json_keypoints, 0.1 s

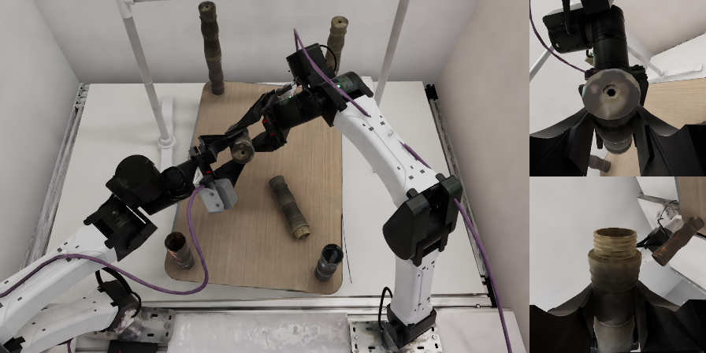R 301 66 329, -9 85 -51, -49 -49 -72, 36. L 257 51 371, 48 -87 12, -53 -40 -75, 37. Camera -141 -3 961, 50 1 -87, 5 -100 1
{"right": {"points": [312.2, -36.0, 390.4, 314.9, 80.2, 349.4, 287.4, 52.7, 308.6]}, "left": {"points": [199.2, 154.9, 355.9, 242.0, 39.4, 349.5, 272.1, 62.1, 391.8]}}

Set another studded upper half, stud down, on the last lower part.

{"right": {"points": [312.1, -36.1, 390.5, 324.5, 89.6, 363.5, 277.9, 43.3, 294.6]}, "left": {"points": [199.2, 154.8, 355.8, 251.6, 46.6, 363.0, 262.2, 54.6, 378.0]}}
